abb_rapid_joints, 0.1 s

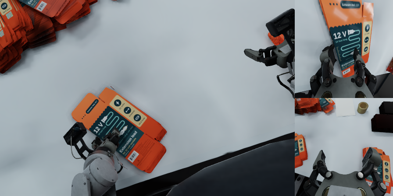R joints -87 -74 114 -118 -58 -26 65, 456 -350 250, 79 21 -57, 26 -96 1, 121. L joints 97 -87 -76 -101 54 30 -41, 363 133 24, 52 -21 -83, 38 -81 44, 54. Camera 196 61 1063, 24 -8 -97, -31 -95 0
T_ROB_R: MoveAbsJ [-86.9,-73.7,114.0,-117.6,-57.6,-26.0,65.4], vmax, fine, tool0;
T_ROB_R: g_MoveTo 120.6;
T_ROB_L: MoveAbsJ [97.4,-87.1,-75.9,-100.6,53.8,29.8,-41.2], vmax, fine, tool0;
T_ROB_L: g_MoveTo 54.2;

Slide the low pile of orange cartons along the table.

T_ROB_L: MoveAbsJ [95.8,-87.5,-75.0,-99.5,54.3,30.1,-41.8], vmax, fine, tool0;
T_ROB_L: g_MoveTo 55.1;
